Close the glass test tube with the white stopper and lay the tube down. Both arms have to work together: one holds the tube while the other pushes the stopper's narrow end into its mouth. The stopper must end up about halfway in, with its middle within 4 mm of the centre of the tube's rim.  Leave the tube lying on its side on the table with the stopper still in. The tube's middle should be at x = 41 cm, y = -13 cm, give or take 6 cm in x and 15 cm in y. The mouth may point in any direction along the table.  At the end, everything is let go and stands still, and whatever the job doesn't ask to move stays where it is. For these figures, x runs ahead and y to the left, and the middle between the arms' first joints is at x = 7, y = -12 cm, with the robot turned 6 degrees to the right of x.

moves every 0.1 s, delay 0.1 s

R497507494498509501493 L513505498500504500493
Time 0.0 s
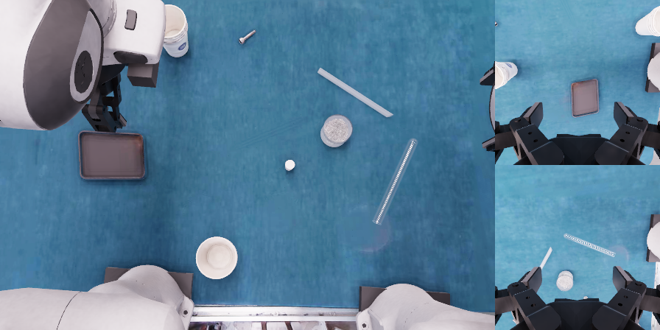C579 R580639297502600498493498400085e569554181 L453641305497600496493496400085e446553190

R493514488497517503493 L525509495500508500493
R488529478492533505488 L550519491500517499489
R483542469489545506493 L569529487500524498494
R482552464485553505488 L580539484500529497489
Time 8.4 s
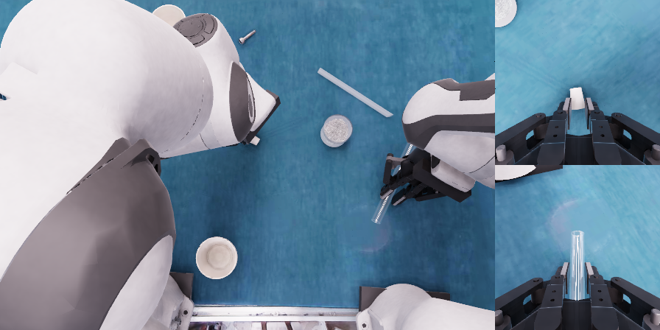C579 R568708277467586461411486544018e578550244 L497707308521596484440500420021e462553257

R501504500 L497506504
R501504500 L499504503
R501504500 L500501502
R501504500 L501499501
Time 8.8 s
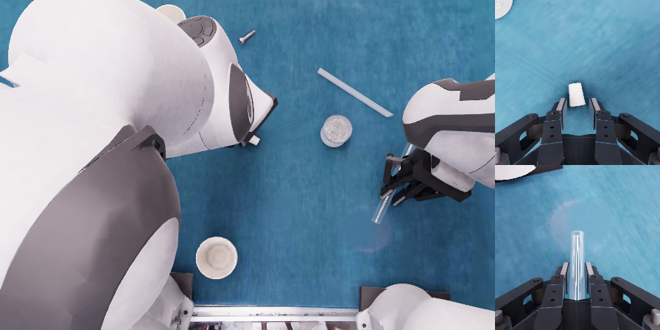C579 R568708277467586461411486544018e578550244 L496710309520597484440500420029e463554259

R501504500 L501498500
R501504500 L501498500
R501504500
R501504500
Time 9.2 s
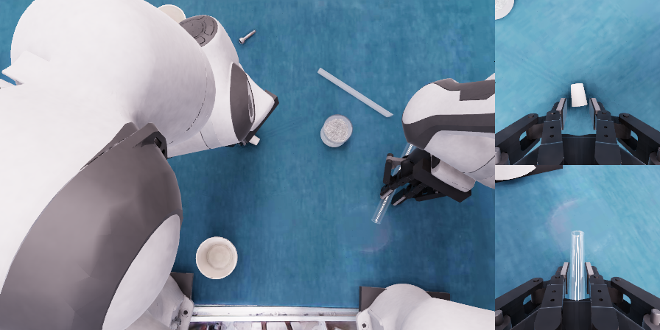C579 R568708277467586461411486544018e578550244 L496709309521597485440500420029e463554259

R501504500 L499498499
R501504500 L499498499
R501504500 L499498499
R501504500
R501504500
R501504500
R501504500
R501504500
R501504500
R501504500 L499500498
R501504500 L499500498
R501504500 L499500498
R501504500
R501504500
R501504500
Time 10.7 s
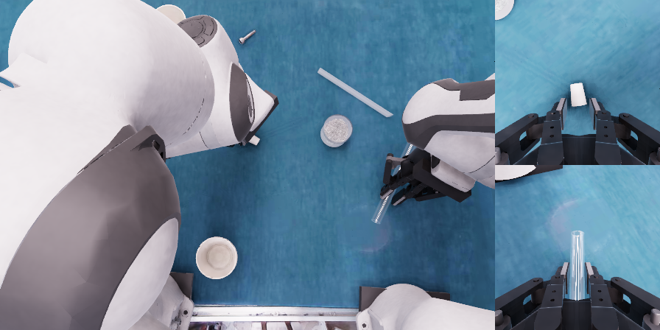C579 R568708277467586461411486544018e578550244 L496709309520597485439500420029e463554259

R501504500
R501504500 L500500500499500500471
R501504500 L500500500499500500471
R501504500 L500500500499499500475
R501504500 L501500500499499500482
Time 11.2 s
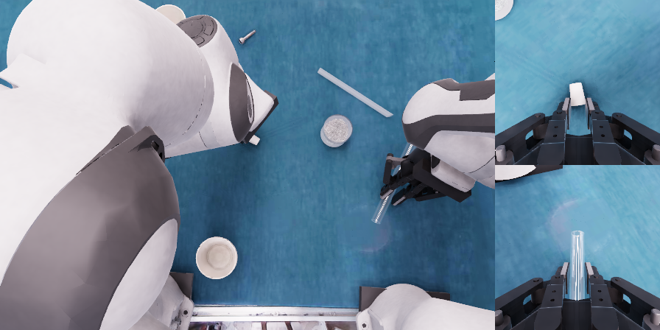C579 R568708277467586461411486544018e578550244 L496709309520597485439500421018e463554259

R501504500 L501500500499499500482
R501504500 L501500500500499500482
R501504500
R501504500
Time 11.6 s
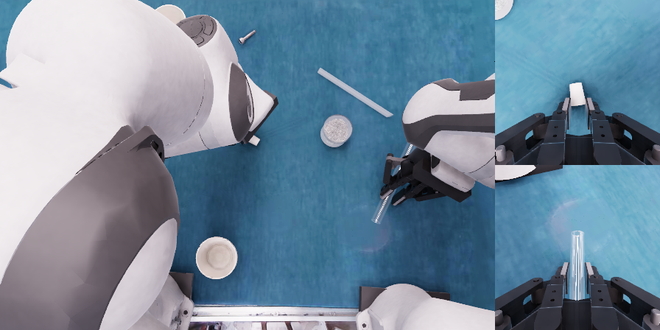C579 R568708277467586461411486544018e578550244 L496709309520597484440500420018e463554259

R501504500
R501504500
R501504500
R501504500
R501504500
R501504500
R501504500
R501504500
R501504500
R501504500
R500490500 L501487500
R499477501 L501474499
R492453507500497501490 L502451491494482498490
R484430511501495502490 L502432483488465496490
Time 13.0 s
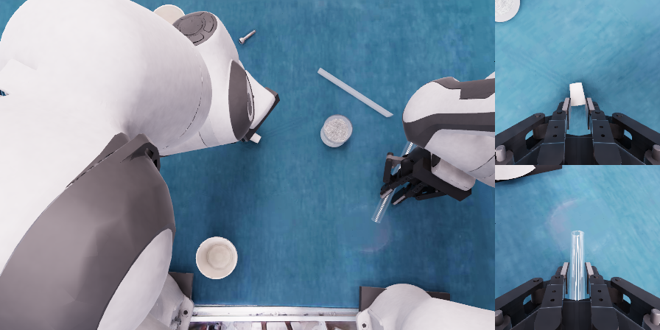C579 R567706277467586460411486544018e578550243 L497706310521596485442500418018e461552255

R470420521503494509490 L501424473482451494490
R457419528504495515490 L501423465479444493490
R444432534503496521490 L501431458475441493490
R437446537502497526490 L502441455471441494490
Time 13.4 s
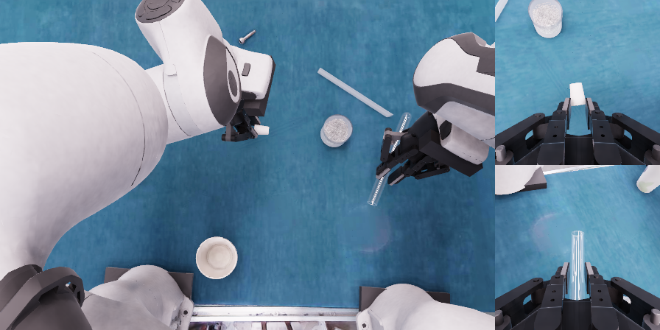C579 R556685287458582461412473538018e572547232 L500683304537591481494482402018e453546234

R433462540501497528490 L503453457467442495490
R431472543500497528490 L505461461465443495490
R433480544499497527490 L506471471464446495490
R434484544499497526490 L507479479463450495490
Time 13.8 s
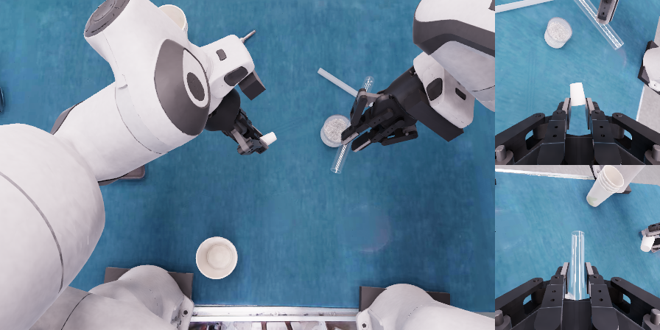C579 R539676299441572463419452535018e572548235 L502671294552583479541454421018e448545218

R442487540499497523490 L506487488466458496490
R449487535499498520490 L506493496468464496490
R461488527499498516490 L506497505477476497490
R469487521499498513490 L507501511484485498490
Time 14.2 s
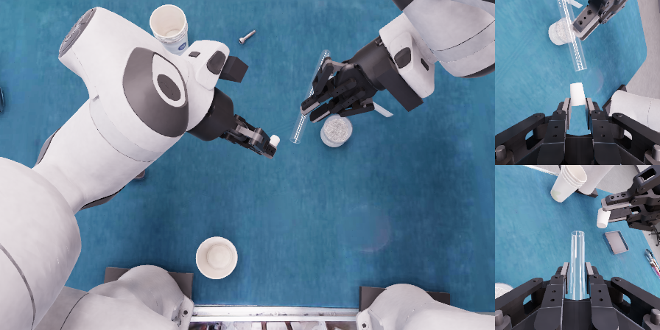C579 R522674311428559463430437534018e574552248 L505666291564574479565433464018e447545213

R481487512499498509490 L505502511491492498490
R488487505499498506490 L505502509494496498490
R493487501499499505490 L503502507496499498490
R495487498499499504490 L502502505497499498490
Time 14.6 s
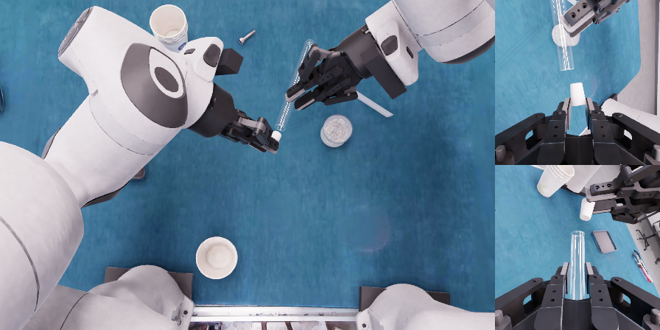C579 R517674315425554463434432533018e575555255 L506666292567572479567430476018e447545215

R496487497499499503490 L501501504497500498490
R497487496499499503490 L501501504498500498490
R498488497 L501500503
R499491498 L501501502
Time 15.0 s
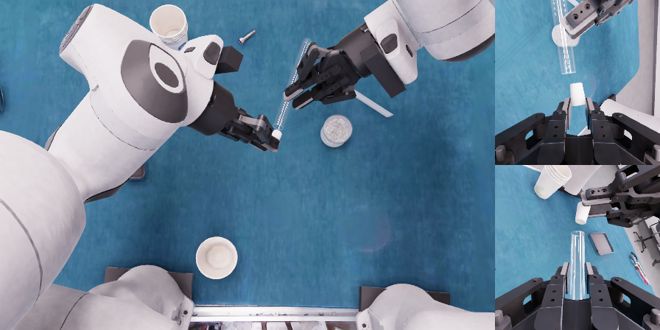C579 R516673315424552462436431533018e575555255 L506667293567571478567429477018e448545217

R501494498 L501500501
R502496498
R502497498
R502499498
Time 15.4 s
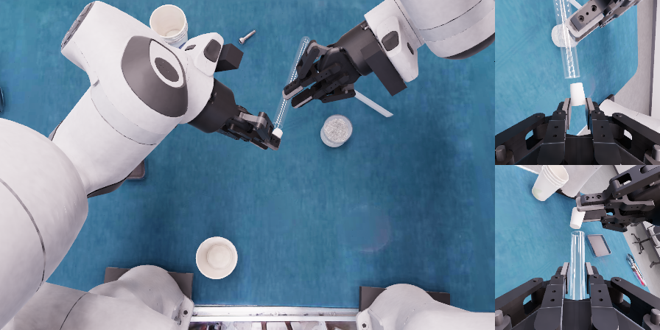C579 R515671315423551461436430533018e575555254 L507667294568570477567429478018e448545219

R501500498
R500502497
R500502497
R500502497
